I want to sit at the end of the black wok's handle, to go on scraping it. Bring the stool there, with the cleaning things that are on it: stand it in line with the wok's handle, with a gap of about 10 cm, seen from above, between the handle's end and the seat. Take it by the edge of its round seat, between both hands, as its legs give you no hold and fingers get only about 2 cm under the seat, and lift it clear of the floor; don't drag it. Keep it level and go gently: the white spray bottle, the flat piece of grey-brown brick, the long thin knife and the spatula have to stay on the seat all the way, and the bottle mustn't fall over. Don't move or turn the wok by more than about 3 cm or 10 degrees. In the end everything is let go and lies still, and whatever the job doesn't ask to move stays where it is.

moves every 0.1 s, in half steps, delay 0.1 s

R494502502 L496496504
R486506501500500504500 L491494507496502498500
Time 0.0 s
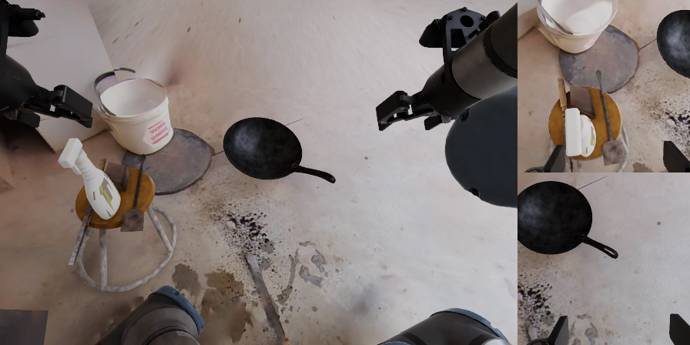C549 R571578349499588547600499504087 L418576342499587549600500502087

R460516503497498510500 L474482520490504493500
R435528505497498516500 L460472533485506487500
R393546508494496526500 L436464550477508478500
R361560512491496535500 L417462564470512472500
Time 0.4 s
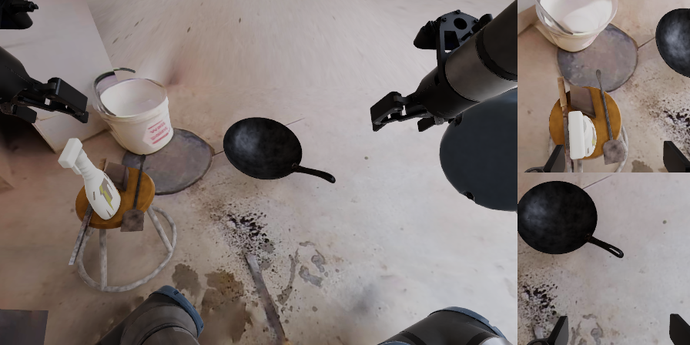C549 R567579349496588547600502505087 L415575344502589546600497501087

R329576514491496543500 L396472575464514465500
R306588516488494549500 L384482582461516459500
R294596515488494551495 L378504581459518455495
R288602515486494553495 L376524579459518453495
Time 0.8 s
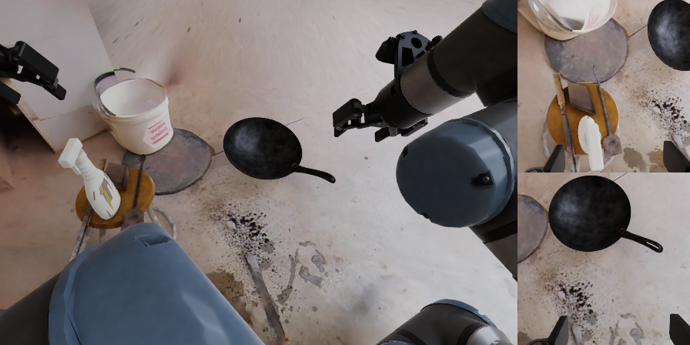C549 R548588351480588544598519506087 L404571352517593533599483497087

R289604513486494553494 L381546572459518451494
R291606513486494553490 L383564566459518451490
R295606511488494551500 L392580556461518451495
R301606510488494551500 L396592551463518451500
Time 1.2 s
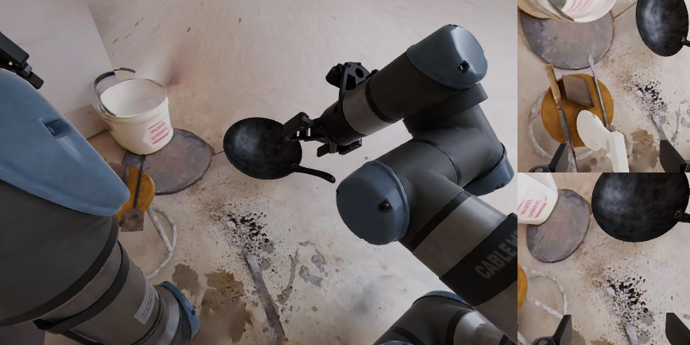C549 R526598353463584539592538507082 L391574360535592517594466494082

R307604510488494549500 L405606543465518451500
R313602509489494547500 L411614536467518454500
R319602509489494545500 L420624528469516454500
R325600507489494543500 L428630523469516456500
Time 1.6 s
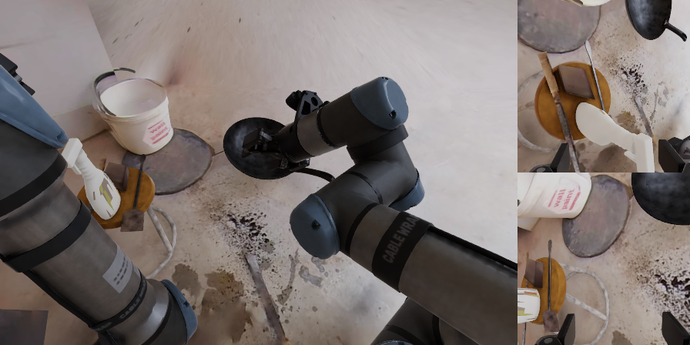C549 R501611355445576534582557507077 L379585366554584500584447494080

R327600508489494543500 L437638515471514456500
R331602508491494541500 L443644512473514458500
R331604510491494541500 L452654503473514458495
R329606510491494541500 L458662497475514458495
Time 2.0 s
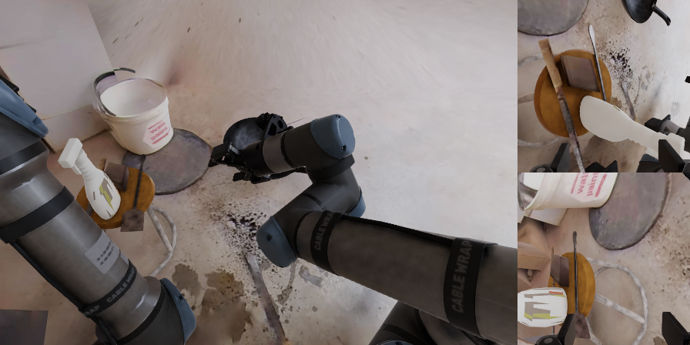C549 R480623357431566530570571506077 L371601369568572486573431497080

R329608512491494539500 L469674488475514460494
R327608514491494539500 L479682480477514460490
R335608514491494537500 L494682471479512462495
R341606515492496533500 L507682462480512465500
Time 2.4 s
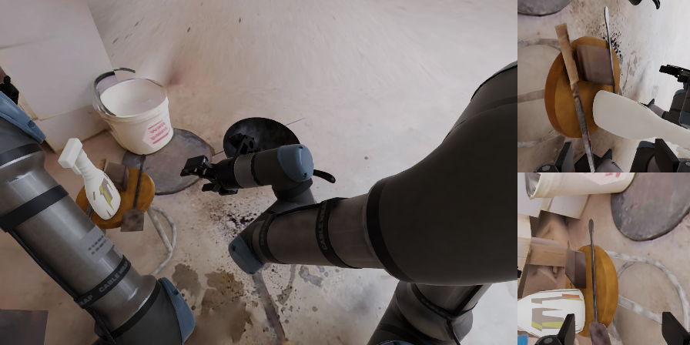C549 R457637359419553526555583504077 L366624368579556474558419501075

R361596512494496530495 L517664459484510471500
R377584511494496524495 L523648458488508475500
R403568509497498518494 L525620460491506481500
R423554507497498514490 L525596466493504487500
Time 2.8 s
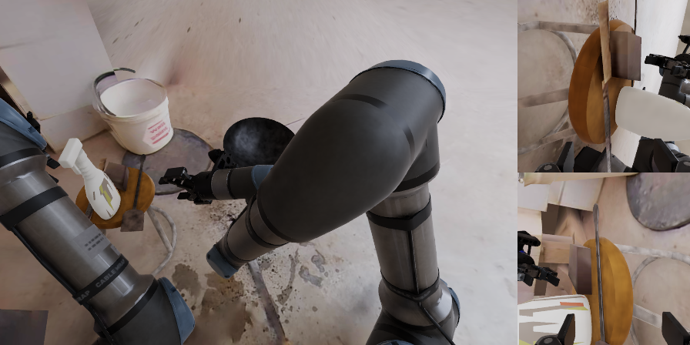C549 R439649361412543523544590502075 L368644364584543466547412505073

R448538504497498510500 L520568473495502492500
R464526503498500506500 L515546481496502494500
R478516502 L509530489
R486508501 L505518492
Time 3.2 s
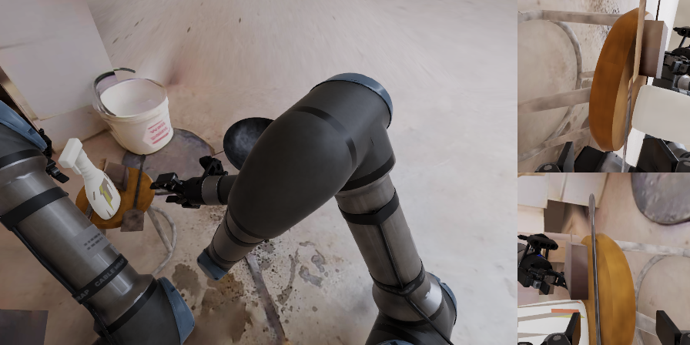C549 R432654362410539522540592501068 L371653361585539464543410507073

R492504501 L500510496
R496502500 L500506498
L498504498
L498504498
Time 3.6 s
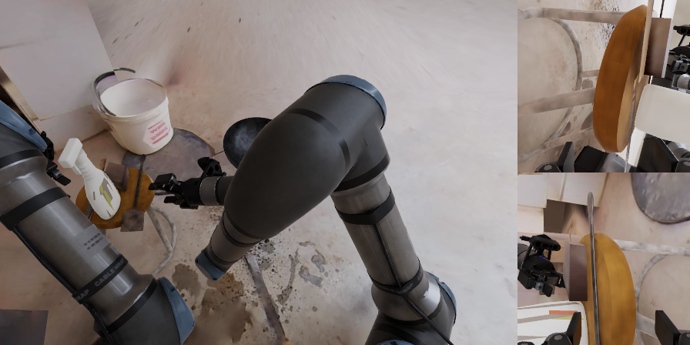C549 R431655362410539522540592501067 L371654360585538464543410507073

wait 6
R494504504 L508502499
R490506505 L516504497
R477514508 L530510494502498500500
R467520510 L545512493
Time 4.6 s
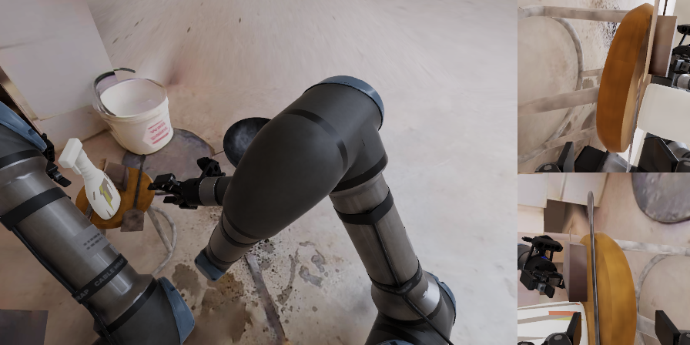C549 R430655362410538522539592501067 L371655359586537464542410507073

R461522511 L551514490
R457524511 L553516486502496502500
R463520509 L545514487502496502491
R469516508 L537510489502496502491
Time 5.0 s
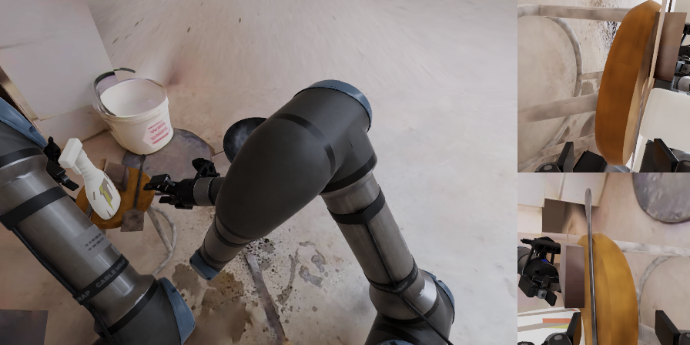C549 R427657363410538522539592501067 L376657358586537465542410507073

R480510505500500500487 L527506494502498502481
R488508503500500500487 L516502497502500502481
R492504501500500500460 L510498499502500502460
R496504502500500500460 L506498500500500500460
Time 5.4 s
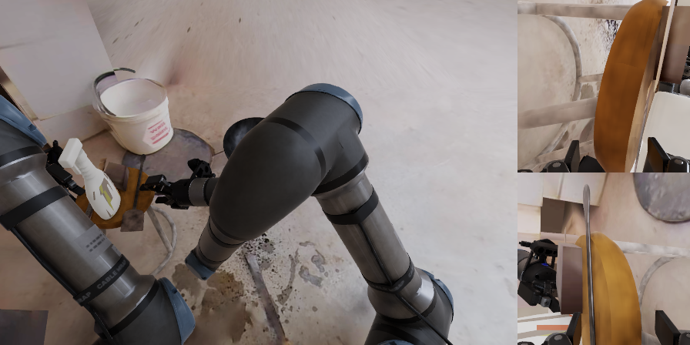C549 R423659364410538522539592501063 L380659357586538466543410507062

R498502502500500500460 L504496500500500500460
R498502500500500500460 L504496502500500500460
R500500500500500500460 L504496502500500500460
R498498500500500500463 L502498500500500500460
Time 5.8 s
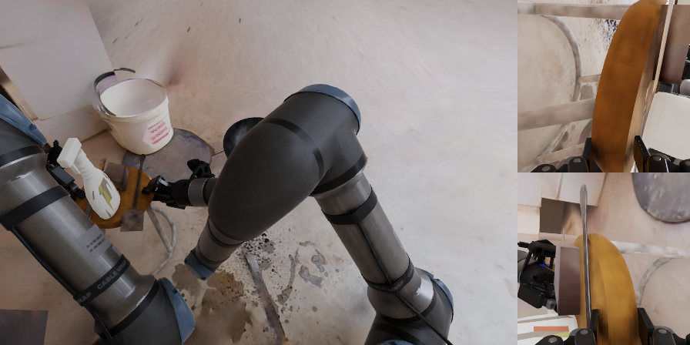C549 R423659364410538522540592501037 L381659357586538466543410507039

R498498500500500500463 L502498500500500500460
R498494500500500500463 L502494500500500500460
R500488500 L502488500
R500478500 L502478500
R500466500 L502466500
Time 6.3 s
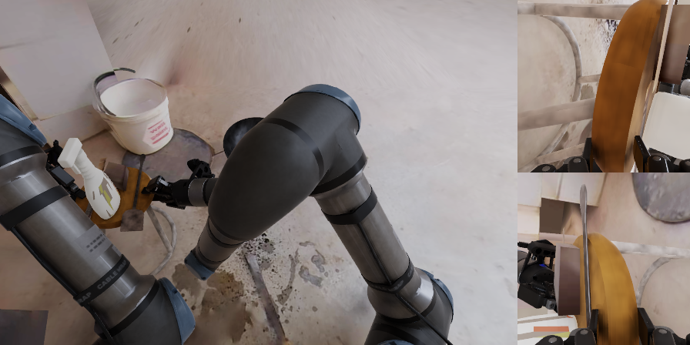C549 R423659364410539522540592501037 L380659357586538467543410507039

R500454498 L502456500
R500448498 L502448500
R500446498 L502446500
R500446498 L502446500
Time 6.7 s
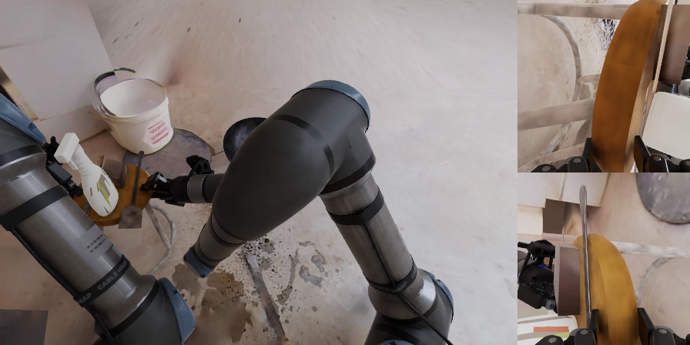C549 R423656364410539522540592501037 L380655357586539467543410506040

R500454498 L502454500
R500460498 L502462500
R500472498 L502472500
R500480498 L502480500
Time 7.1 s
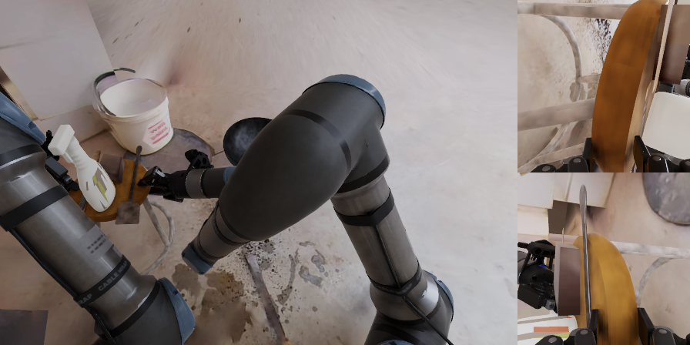C549 R423650364410539522540592501037 L381649357586538467543410507039

R500486498 L502488500
R500490498 L502492500
R500492498 L502494500
R500494498 L502494500
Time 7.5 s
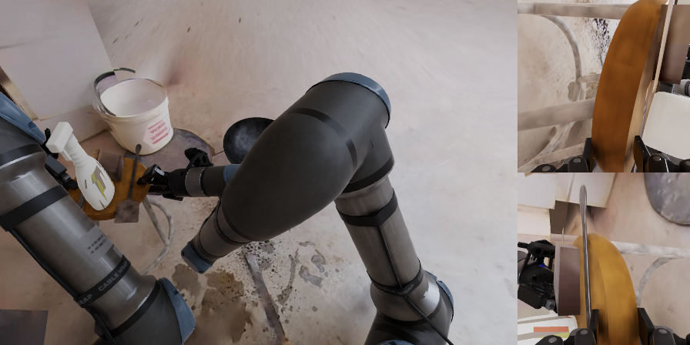C549 R423648364410539522540592501037 L381648357586538467543410507039

R500494498 L502494500
R498494498 L502494500
R498494498 L502496500
R500494498 L502496500
R500494498 L502496500
R500494498 L502496500
R500494498 L502496500
R500494498 L502496500
R502494498 L506496500
R506494500 L510496501
R524494504500498502490 L528496502500498500490
R540494507500496502490 L544496501500496500490
R571494511502492502490 L576494503500492500490
R595494515502490500490 L600494503500490500490
R629492517502488500490 L634494504500488500490
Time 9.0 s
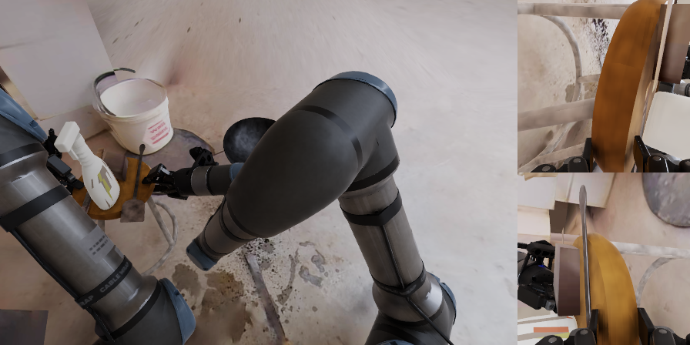C549 R427648365410538521540592501037 L385648357586539468543410507039

R655492519500486500490 L660494506500488498490
R681490521500488500490 L688492508500488498490
R701490520500488500490 L708492509500490498490
R717490518500492502490 L722490510500492500490
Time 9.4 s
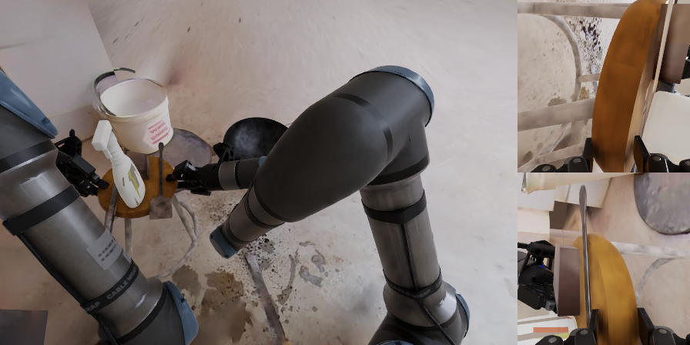C549 R445648368409539516540592504037 L403647358588539472543410509039

R726490514 L730490513
R732490511500498502490 L736490513500498500490
R734490507500502500490 L736490515500502500490
R736490503500506500490 L737490517500506498490
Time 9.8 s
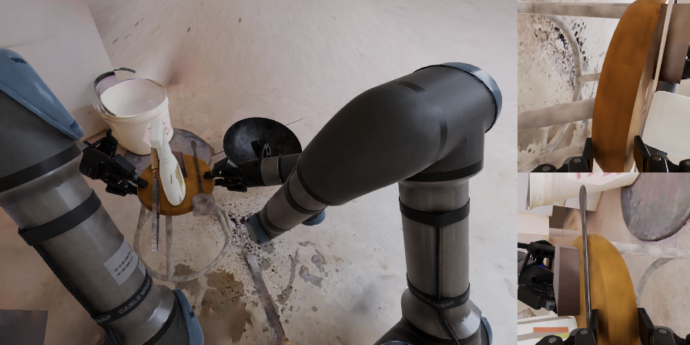C549 R471647371409538514539592505037 L430647359588539474543410510039

R737490499500510500490 L735492517500510498490
R737494497500512500490 L735494519500512498490
R737496495500514502490 L735496521500514500490
R737500493500518502490 L735500521498518500490
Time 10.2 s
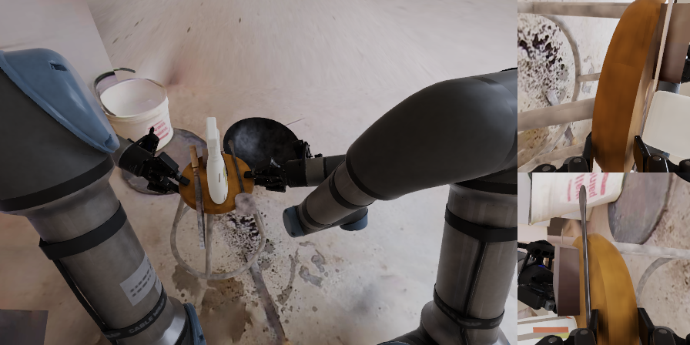C549 R500646372409539517540592503037 L458646362588539471543410508039

R735502491500520502490 L735502523500520500490
R733504489500522502490 L733504525500522500490
R732506487500524500490 L731506527500522500490
R730506486500524500490 L729508528498524498490
